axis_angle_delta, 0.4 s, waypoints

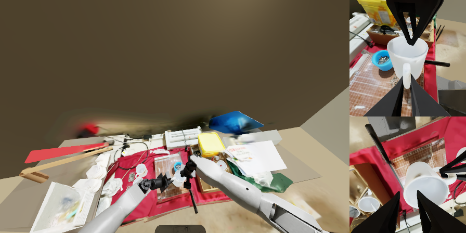R 417 -18 207, -6 16 -98, 16 97 15, 35. L 396 78 183, 30 -78 -55, -93 -37 2, 13. Base. Camera 154 59 1031, 74 0 -67, 0 -100 0

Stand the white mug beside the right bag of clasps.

right position: 0.0 0.0 0.0; gripper: 4.5
left position: -0.1 -0.3 0.3; rotation: -0.99 -0.12 -0.13 0.7; gripper: 0.0
base: 0.0 0.0 0.0
